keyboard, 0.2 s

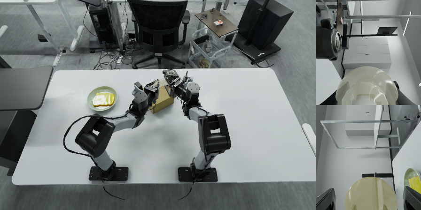R 42 739 614, -70 1 72, 1 100 0, 67. L -8 741 596, 43 1 90, 0 -100 1, 36. Camera 984, -1 85 53, 100 1 0

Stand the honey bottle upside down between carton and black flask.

R> x9 L> x4
